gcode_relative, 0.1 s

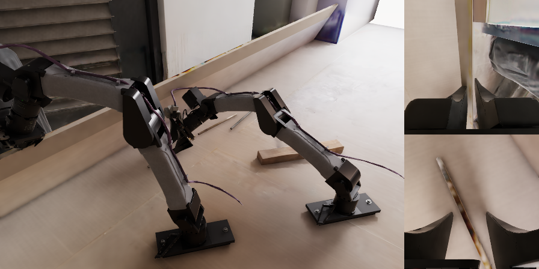R 427 223 19, -17 85 -49, 98 20 -1, 58. L 199 634 248, 11 50 -86, 74 54 41, 10. Camera -541 340 746, 80 -19 -57, -23 -97 0

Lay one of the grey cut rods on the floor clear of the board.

T1 G91 G1 X0.3 Y0.1 Z0.9 A0.0 B0.0 C0.0 S57.1
T2 G91 G1 X0.0 Y0.0 Z0.4 A0.0 B0.0 C0.0 S0.0
